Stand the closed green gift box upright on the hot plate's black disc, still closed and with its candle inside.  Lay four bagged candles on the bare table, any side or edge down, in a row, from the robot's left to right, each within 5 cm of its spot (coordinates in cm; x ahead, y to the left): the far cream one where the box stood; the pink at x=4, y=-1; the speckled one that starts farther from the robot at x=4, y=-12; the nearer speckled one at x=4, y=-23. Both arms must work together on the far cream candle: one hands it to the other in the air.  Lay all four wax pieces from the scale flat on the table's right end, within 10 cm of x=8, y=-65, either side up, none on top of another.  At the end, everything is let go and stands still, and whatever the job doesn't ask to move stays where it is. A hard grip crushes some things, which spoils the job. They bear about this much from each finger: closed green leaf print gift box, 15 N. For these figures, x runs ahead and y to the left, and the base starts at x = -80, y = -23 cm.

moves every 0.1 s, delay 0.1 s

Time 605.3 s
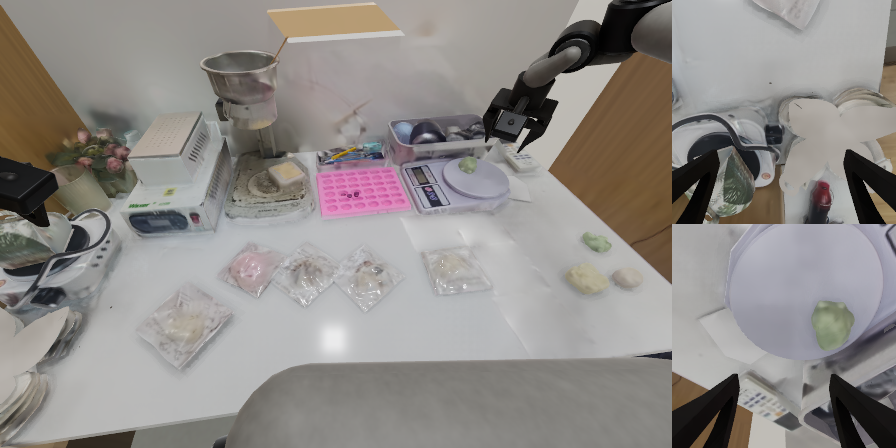C547 R585577387508599515416498555063e592517295 L405563298500600499499499400088e426502210

R477531513498490499500
R488530504498496501500
R497519499
R498507499
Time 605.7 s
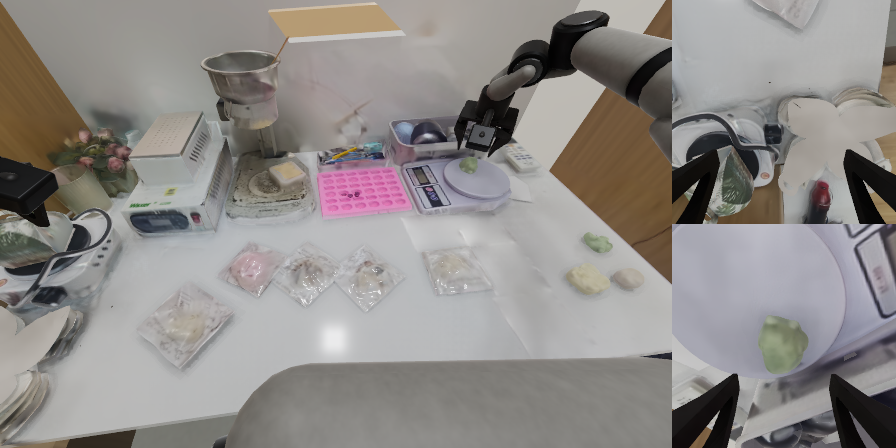C547 R579587390508599514412500547063e585523302 L405563298500600499499499400088e425502210

R499502499
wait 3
R500510499
R500519499
R502524499
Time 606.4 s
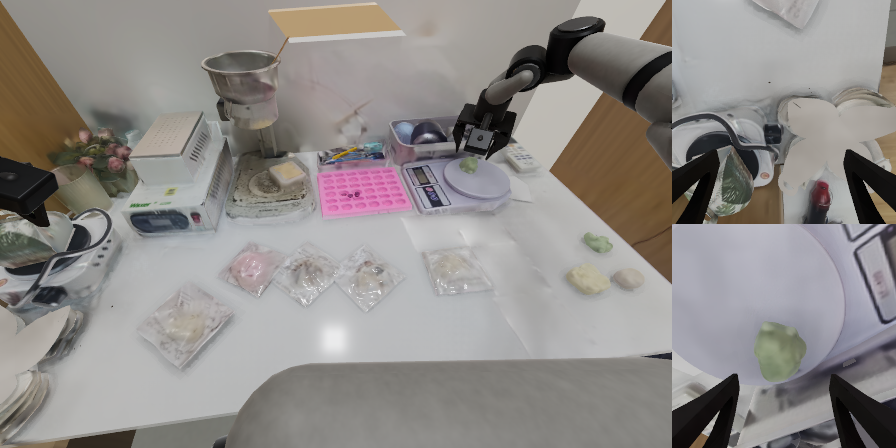C547 R578588390506599515411499546063e585525302 L405563298500600499499499400088e425502210

R504525498
R502514499499501499495
R500505500500501500495
R500501500500500500490
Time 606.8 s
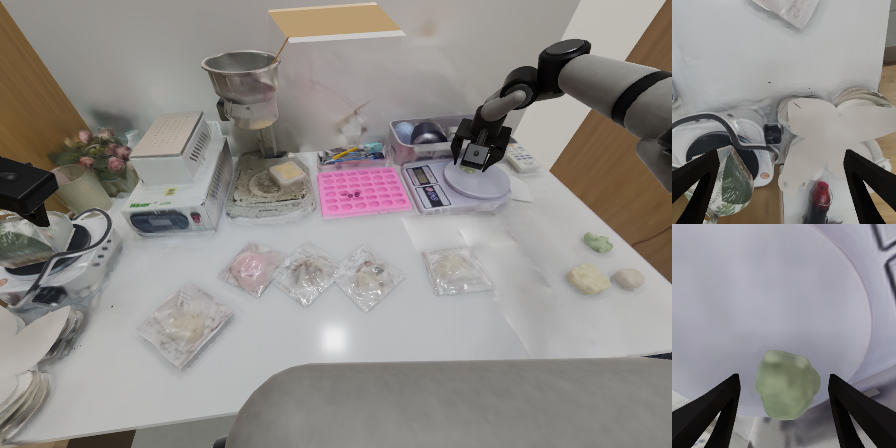C547 R579595390508599514412500547058e586528302 L405563298500600499499499400088e425502210

R499501500500500500490
R499501500500500500490
R500501500500500500490
R500501500500500500490
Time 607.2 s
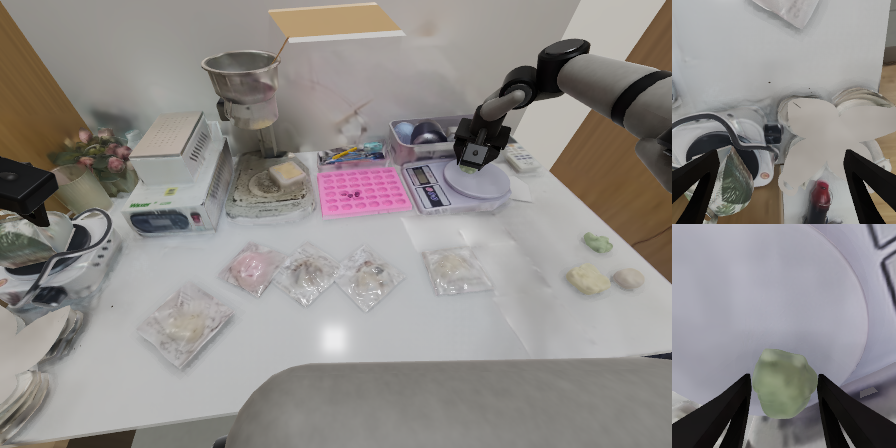C547 R579595390508599514412500547042e586528302 L405563298500600499499499400088e425502210

R499501500500500500490
R499500500500500500490
R500500500500500500495
R501501500500500500495
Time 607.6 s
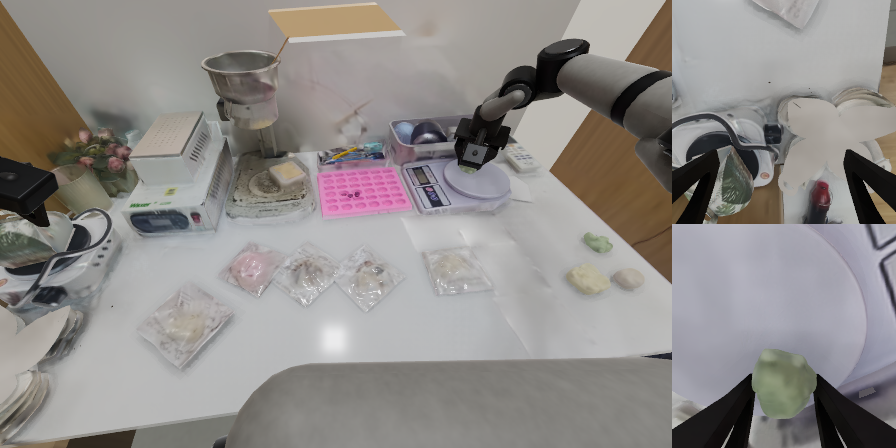C547 R579595390508599514412500547040e586528302 L405563298500600499499499400088e425502210

R500501500500500500495
R500500500500500500505
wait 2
R500490500
R500480500
R504465494
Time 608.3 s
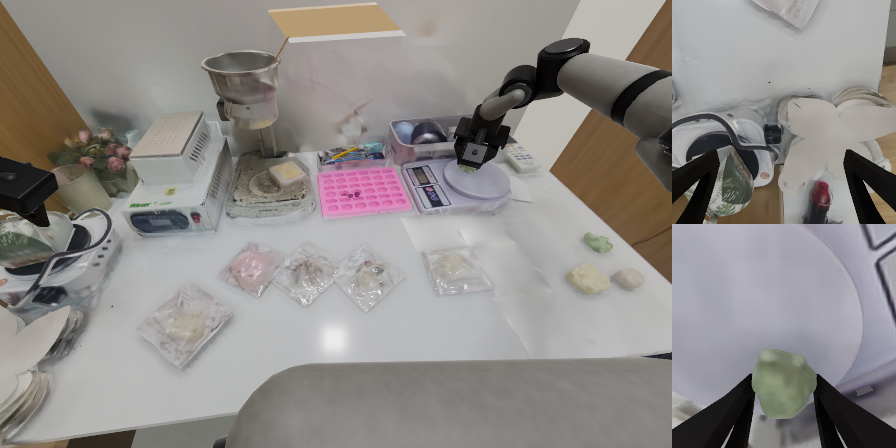C547 R578592390507599514412499547040e587525301 L405563298500600499499499400088e425502210

R509456487
R525470466500502498500
R537488449501503498500
R545503439500504500500
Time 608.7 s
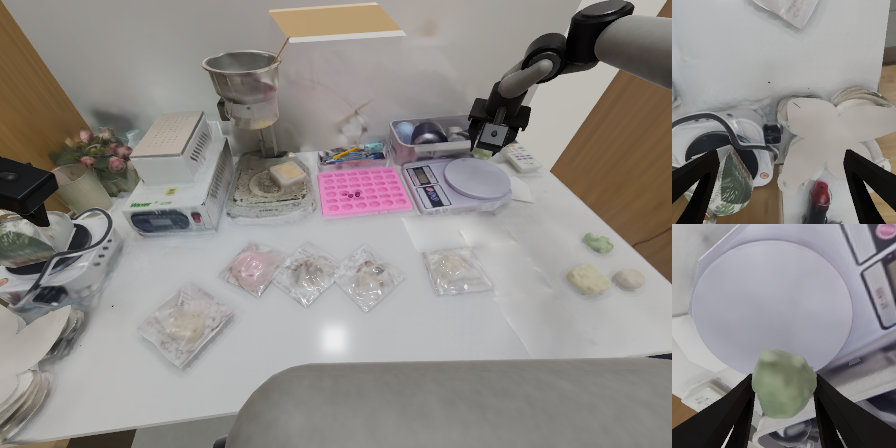C547 R582582378508599514411501545040e595517290 L405563298500600499499499400088e425502210

R548503440500505500500
R542501442501504500500
R537502442501503500500
R537511444501503500500
